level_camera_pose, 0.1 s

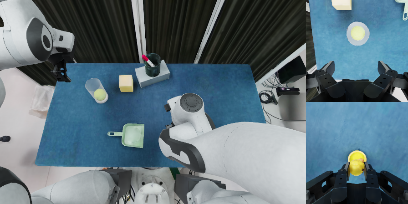R 117 784 183, 1 100 1, 93 -1 37, 26. L -351 584 373, -1 100 0, 2 0 -100, 85. Camera 856, 0 93 37, 100 0 0
R529696296501600501593499537026 L412646343499600500502500400085

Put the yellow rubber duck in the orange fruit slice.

R529696296501600500593499538000
